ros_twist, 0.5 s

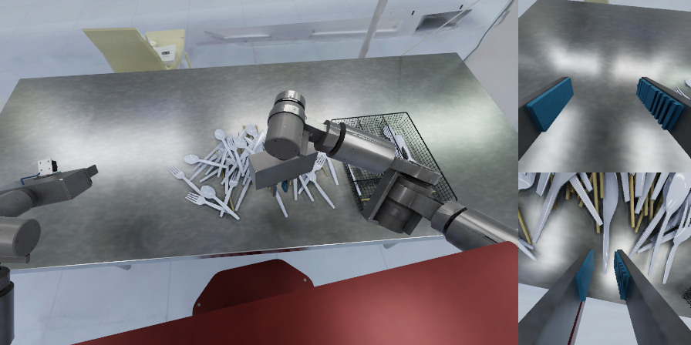R 340 -125 64, -1 0 -100, 15 -99 0, 24. L 460 375 126, 73 1 -68, 2 -100 1, 74. Base. Head -11 60. Camera 60 -17 657, 50 -10 -86, -21 -98 -1

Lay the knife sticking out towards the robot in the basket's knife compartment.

right_twist: {linear: {x: 0.000, y: -0.001, z: -0.046}, angular: {x: 0.00, y: 0.00, z: -0.02}}
right_gripper: {position: 0.025}
left_twist: {linear: {x: 0.000, y: 0.000, z: 0.000}, angular: {x: 0.00, y: 0.00, z: 0.00}}
left_gripper: {position: 0.074}
cmd_vel: {linear: {x: 0.000, y: 0.000}, angular: {z: 0.000}}
head: {pan: 0.00, tilt: 0.00}
